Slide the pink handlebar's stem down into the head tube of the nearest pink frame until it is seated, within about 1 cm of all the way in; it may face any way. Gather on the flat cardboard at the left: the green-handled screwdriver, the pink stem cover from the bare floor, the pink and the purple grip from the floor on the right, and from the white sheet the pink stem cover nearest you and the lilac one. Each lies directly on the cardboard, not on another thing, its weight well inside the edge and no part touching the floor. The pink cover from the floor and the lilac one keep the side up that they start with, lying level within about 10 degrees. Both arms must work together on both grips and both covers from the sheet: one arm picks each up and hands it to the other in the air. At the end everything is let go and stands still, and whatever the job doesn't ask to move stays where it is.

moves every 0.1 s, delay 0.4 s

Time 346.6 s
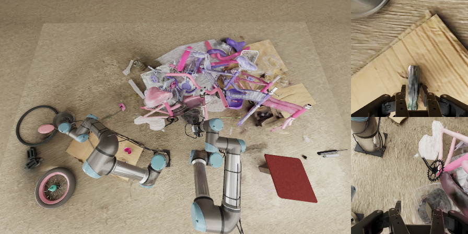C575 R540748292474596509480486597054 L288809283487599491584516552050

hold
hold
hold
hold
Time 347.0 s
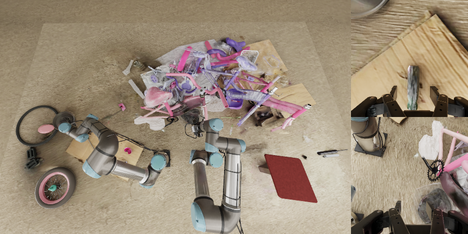C575 R540748292474596509480486597054 L288809284487599491584516551068

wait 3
L500494500
L500489500
L500483500
L500479500
L500482500
L500481500
L500481500
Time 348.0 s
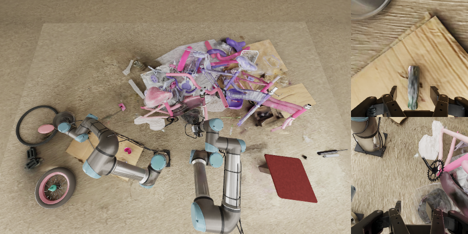C575 R540748292474596509480486597054 L288807284487599491584516552068

L500479500
L500477500
L500481500
L500487500
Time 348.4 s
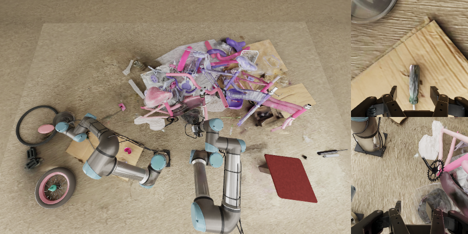C575 R540748292474596509480486597054 L288802284487599491584516552068

L500492500
L500496500
hold
hold
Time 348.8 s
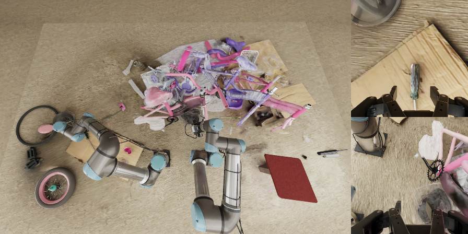C575 R540748292474596509480486597054 L288797284487599491584516552068

hold
hold
hold
L507501512501500499500
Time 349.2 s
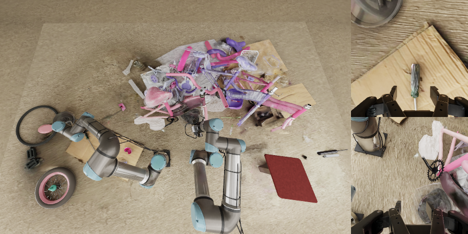C575 R540748292474596509480486597054 L288796284487599491584516552068

L527499544504499498500
L557497588508499495500
L595495631511498492500
L585495614510498493500
L566496585507499494500
L587495596508498492500
L615493611508498489500
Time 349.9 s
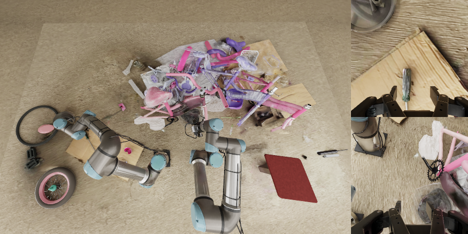C575 R540748292474596509480486597054 L296796297489599495584512553068

L602494594507498491500
L579495569505499493500
L590494569505499491500
L597493568504499490500
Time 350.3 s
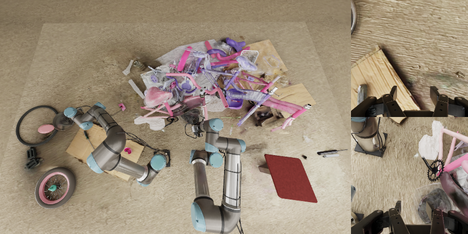C575 R540748292474596509480486597054 L316794322495600503584503554068

L593494562504499491500
L572496545502499493500
L547498527501499495500
L525499514
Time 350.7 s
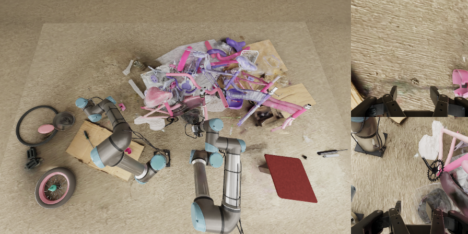C575 R540748292474596509480486597054 L339793342502600507583494555068

L513500507
L506500503
L503501501
hold
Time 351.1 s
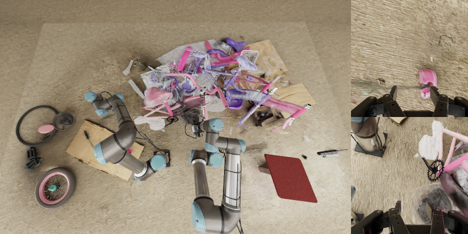C575 R540748292474596509480486597054 L355791352508599509582488556068

hold
hold
L508509508497500503500
L523526523492498507500
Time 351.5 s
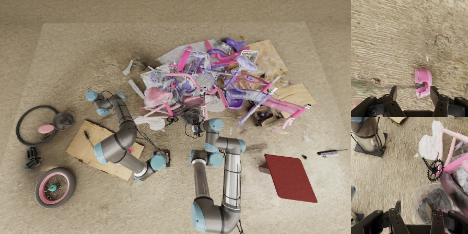C575 R540748292474596509480486597054 L357791353509599509582488556068

L530534531489498510500
L527531527490498509500
L519523519493499506500
L511513511496499504500
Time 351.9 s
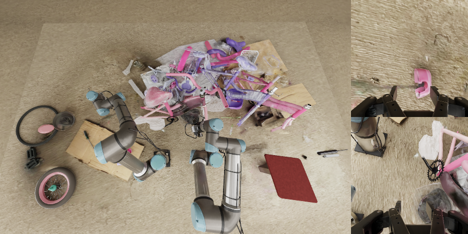C575 R540748292474596509480486597054 L358792354508599508582489556068

L505507505
L502504502
L500503501
L499502500
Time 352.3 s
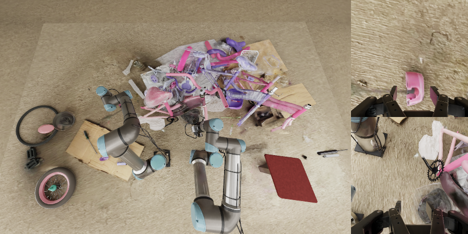C575 R540748292474596509480486597054 L364799360501600501581499558068

L499502500
hold
hold
hold
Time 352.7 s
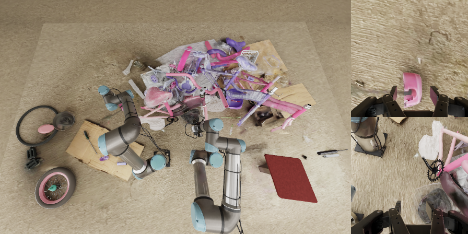C575 R540748292474596509480486597054 L365800361500600500581500558068

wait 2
L499512501
L498536503500498500500
L498548503500497500500
L499544502500497500500
L499531501
L500518500
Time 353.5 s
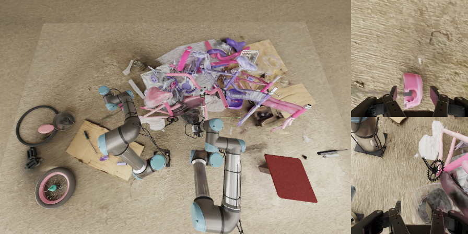C575 R540748292474596509480486597054 L365801361500600500581500558068

L500509500
L501505500
L501503500
hold
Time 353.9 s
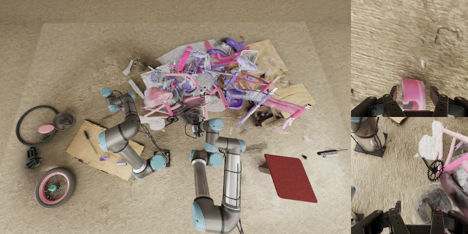C575 R540748292474596509480486597054 L364811362500600500580500560068

hold
hold
L500499500500500500460
L500499500500500500460
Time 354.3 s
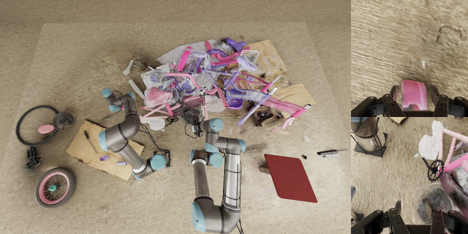C575 R540748292474596509480486597054 L364812362500600500580500561068

L500499500500500500460
hold
L500499500500500500460
L500499500500500500460
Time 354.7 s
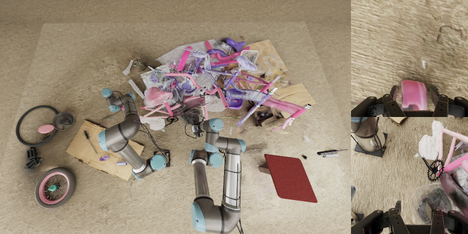C575 R540748292474596509480486597054 L364813362500600500580500561068

L500499500500500500460
L500499500500500500460
hold
hold
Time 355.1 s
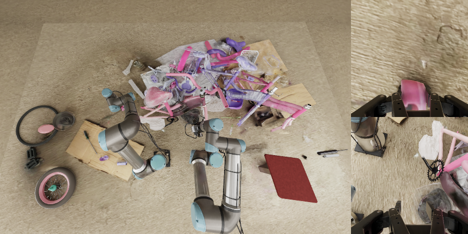C575 R540748292474596509480486597054 L364813362500600500580500561044

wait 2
L499493501
L499488501
L500482500
L500479500
L500482500
L500481500
L500480500
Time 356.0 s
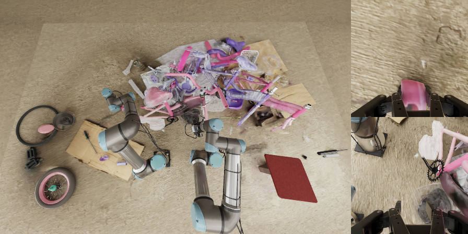C575 R540748292474596509480486597054 L364811362500600500580500561044

L500479500
L500477499
L500481499
L500487499
